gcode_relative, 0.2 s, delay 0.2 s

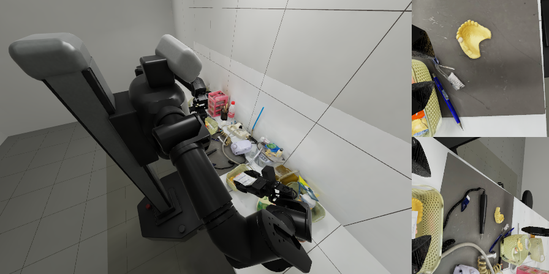R 272 -290 143, -14 84 -53, 99 17 0, 81. L 299 203 114, 0 0 -100, 13 99 0, 31. Camera -59 -503 810, 34 61 -71, 87 -49 0

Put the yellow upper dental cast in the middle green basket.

T1 G91 G1 X0.0 Y0.0 Z0.0 A0.0 B0.0 C0.0 S81.3
T2 G91 G1 X-12.9 Y-10.6 Z-23.0 A0.0 B0.1 C-16.8 S31.8
